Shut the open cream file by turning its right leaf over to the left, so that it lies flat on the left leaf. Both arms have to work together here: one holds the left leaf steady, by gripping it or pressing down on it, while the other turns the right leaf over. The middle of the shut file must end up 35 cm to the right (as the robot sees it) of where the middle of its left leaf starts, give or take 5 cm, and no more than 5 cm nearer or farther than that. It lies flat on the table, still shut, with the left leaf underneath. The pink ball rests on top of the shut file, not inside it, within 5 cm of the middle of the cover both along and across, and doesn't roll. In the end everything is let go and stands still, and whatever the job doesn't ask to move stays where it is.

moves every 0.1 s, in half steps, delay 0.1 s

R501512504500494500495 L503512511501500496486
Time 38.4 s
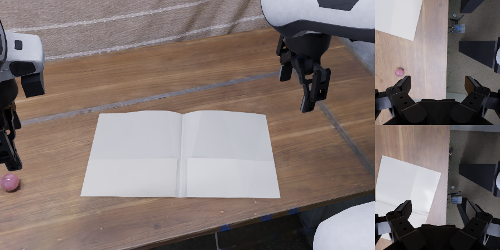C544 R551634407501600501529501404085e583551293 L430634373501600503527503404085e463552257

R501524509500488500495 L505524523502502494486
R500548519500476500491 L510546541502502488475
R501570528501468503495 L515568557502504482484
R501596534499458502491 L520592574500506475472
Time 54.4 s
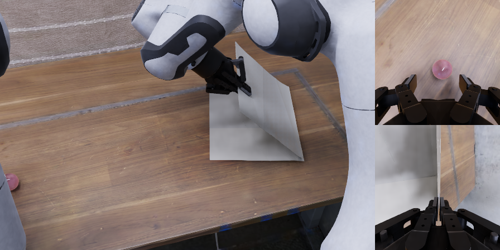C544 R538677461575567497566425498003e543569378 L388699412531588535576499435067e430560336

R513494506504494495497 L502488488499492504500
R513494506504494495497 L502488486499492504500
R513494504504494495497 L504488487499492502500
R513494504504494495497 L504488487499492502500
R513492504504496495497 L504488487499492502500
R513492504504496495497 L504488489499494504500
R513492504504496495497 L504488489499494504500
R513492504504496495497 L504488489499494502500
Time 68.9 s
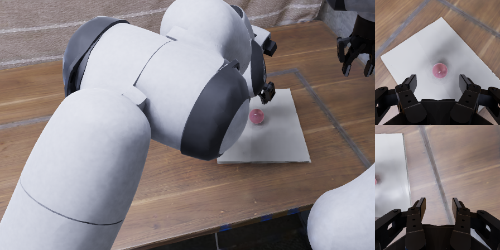C544 R605668470500600499600500499043e580553365 L542683466528589537580500440067e492578346

L492496474
L493494477
L493492477
L493492477
L493492477
L493492477
L493492477
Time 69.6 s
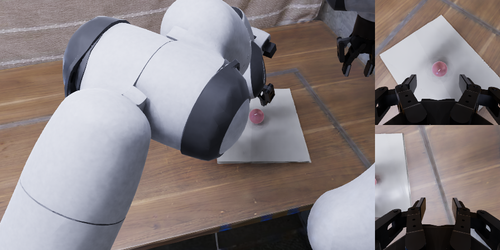C544 R605668470500600499600500499043e580553365 L542684465528589536580500440067e492578346

L494492479
L495494484
L497496491
L497500495
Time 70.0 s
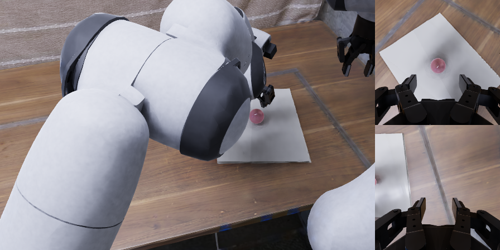C544 R605668470500600499600500499043e580553365 L541683463527589536580500440067e492576344

hold
hold
hold
hold
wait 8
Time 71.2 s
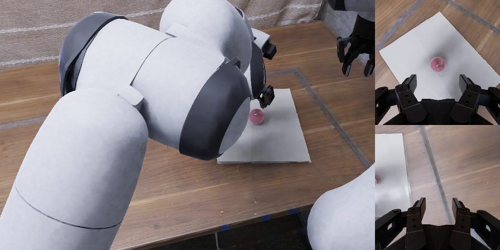C544 R605668470500600499600500499043e580553365 L541683462527590535580500439067e492576344

hold
hold
hold
hold
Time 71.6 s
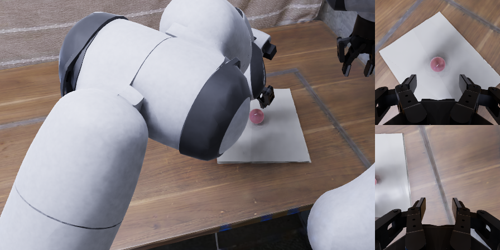C544 R605668470500600499600500499043e580553365 L541683462527590535579500439067e492576344

done
